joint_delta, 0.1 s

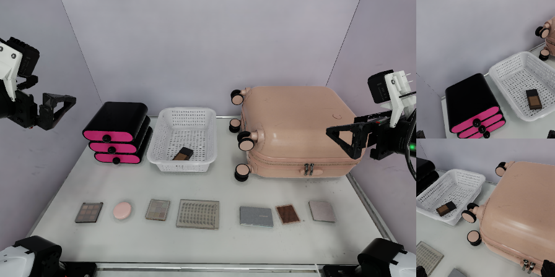R joints 33 39 69 -52 3 5, 192 -293 398, 80 46 -38, 47 -88 -7, 91. L joints -19 47 81 -52 -1 17, 225 329 463, 91 -29 -29, -38 -88 -29, 91. Camera -166 0 682, 75 1 -67, 1 -100 0

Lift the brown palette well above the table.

R531479431644432521500 L528501495435522593500
